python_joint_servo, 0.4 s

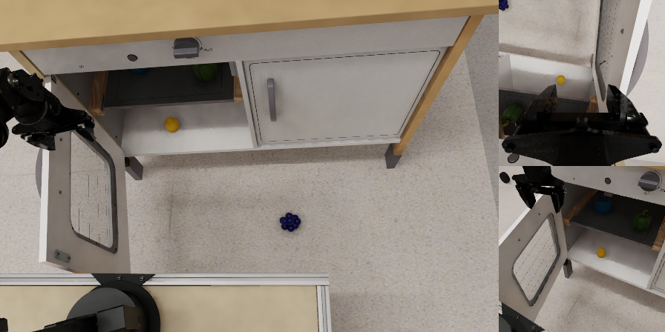R joints 17 -8 28 0 62 2, 259 79 516, 13 5 -99, -25 97 1, 56. Camera 0 -250 1020, 39 11 -92, 4 -99 -10
arm.servo_j([0.291, -0.140, 0.491, 0.007, 1.080, 0.040])
arm.gripper.move(0.056)

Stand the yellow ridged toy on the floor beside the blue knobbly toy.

arm.servo_j([0.122, 0.064, 0.734, 0.006, 0.347, 0.004])
